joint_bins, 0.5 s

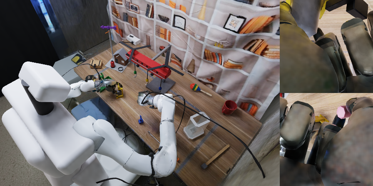R joints -15 -71 -42 -123 -111 50 -45, 453 -94 190, 65 33 -68, 46 -89 1, 10, tips -38 -151 238, -39 -171 239, -18 -139 143, 9 -133 147, 29 -139 138. L joints 91 26 -1 -127 43 10 -18, 427 182 51, 21 -56 -80, 95 30 4, 43, tips -16 148 234, -16 199 233, 1 151 133, 23 148 131, 42 154 122. Camera -56 -562 1185, 42 43 -80, 72 -70 0

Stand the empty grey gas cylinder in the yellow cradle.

128 128 128 128 128 128 128 0 128 128 128 128 128 128 128 128 128 128 128 128 128 128 128 134 130 118 119 122 127 122 123 128 128 128 128 128 128 128 128 128 128 128 128 128 128 128
